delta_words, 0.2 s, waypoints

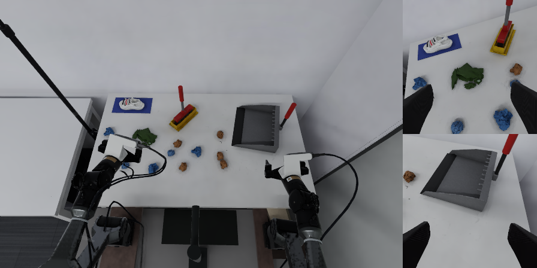R 295 784 329, 1 60 80, 99 -9 5, 88. L -269 740 381, 12 56 82, 96 14 -24, 88. Camera 957, 0 87 50, 100 0 0

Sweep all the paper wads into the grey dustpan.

R right 35 up 33 away 99 tipnear 3 ccw 1 tipleft 1 L right 61 up 33 away 118 tipnear 8 cw 14
